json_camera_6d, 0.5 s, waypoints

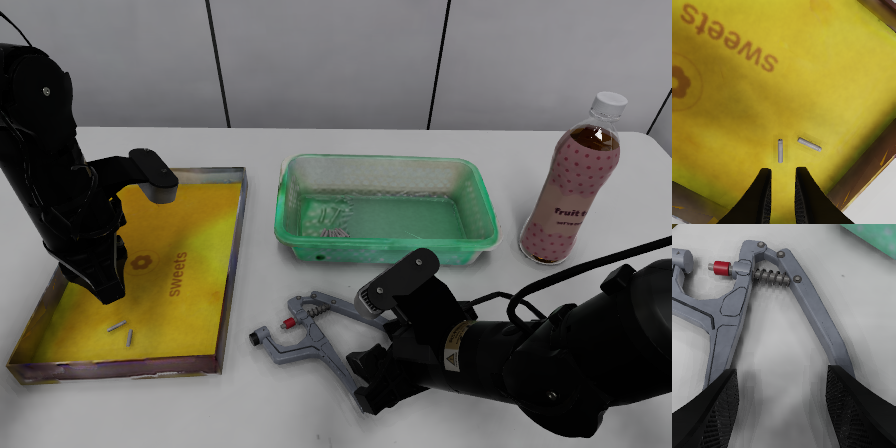R 43 129 477, -48 17 86, 74 -45 50, 49. L -236 63 472, -1 74 67, 61 54 -58, 12. Camera 445, 1 -73 -68
{"right": {"position": [0.043, 0.129, 0.477], "rotation": [-0.477, -0.875, -0.088, 0.738, -0.452, 0.501], "gripper": 0.049}, "left": {"position": [-0.236, 0.063, 0.472], "rotation": [0.792, -0.407, 0.454, 0.610, 0.538, -0.582], "gripper": 0.012}}

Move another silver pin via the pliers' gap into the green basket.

{"right": {"position": [0.041, 0.121, 0.473], "rotation": [-0.468, -0.879, -0.087, 0.749, -0.447, 0.489], "gripper": 0.049}, "left": {"position": [-0.238, 0.071, 0.482], "rotation": [0.793, -0.410, 0.450, 0.609, 0.541, -0.580], "gripper": 0.011}}
